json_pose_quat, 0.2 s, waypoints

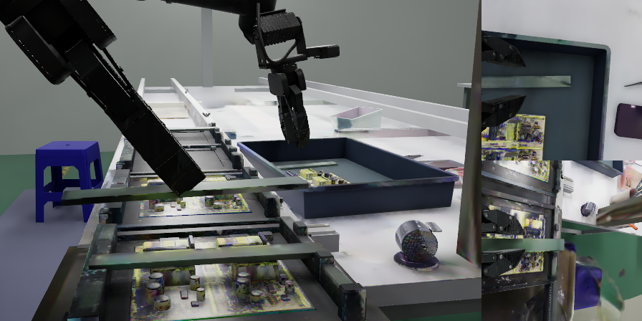R 260 -331 162, 60 4 -80, 6 -100 0, 24. L 552 346 64, 21 4 -98, 16 -99 0, 48. Camera 237 -718 254, 17 96 -21, 98 -18 0
{"right": {"position": [0.260, -0.331, 0.162], "rotation": [0.011, -0.947, -0.028, -0.319], "gripper": 0.024}, "left": {"position": [0.552, 0.346, 0.064], "rotation": [0.009, -0.991, -0.079, -0.107], "gripper": 0.048}}

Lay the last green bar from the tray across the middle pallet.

{"right": {"position": [0.260, -0.331, 0.163], "rotation": [0.013, -0.947, -0.031, -0.319], "gripper": 0.000}, "left": {"position": [0.559, 0.347, 0.037], "rotation": [0.009, -0.991, -0.076, -0.107]}}
